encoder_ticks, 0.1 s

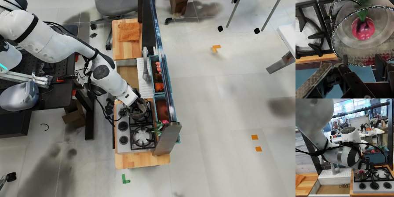R joints -33 63 10 -88 -10 175 -13, 713 -295 220, 43 -8 -90, 15 99 -2, 50. Camera 717 -680 1100, 4 44 -90, 100 -7 1
1670,2764,2164,1048,1940,4045,1900,50

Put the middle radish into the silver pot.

1799,2658,2006,926,1962,4189,1993,50
